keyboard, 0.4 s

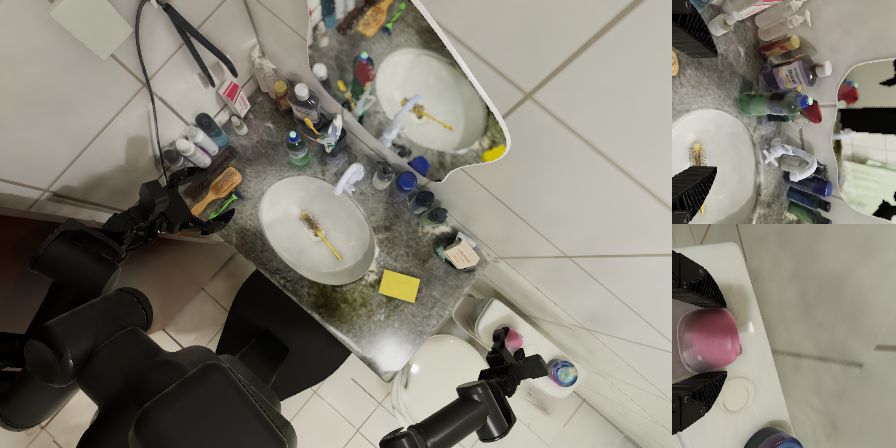R 546 1172 -251, 57 75 35, 54 -1 -84, 67. L -271 844 165, 66 59 47, 58 -1 -81, 105. Camera 1070, -1 100 10, 100 1 0

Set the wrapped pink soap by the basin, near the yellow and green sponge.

R> a4 r20 w1 x41
